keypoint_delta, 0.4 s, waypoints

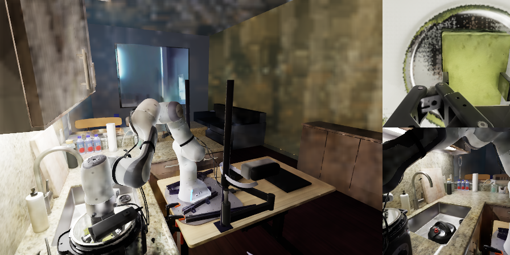R -295 581 549, 1 100 0, -70 1 -72, 59. Camera 834, 0 24 97, 100 0 0

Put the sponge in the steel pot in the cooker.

R502502503468500471524499529
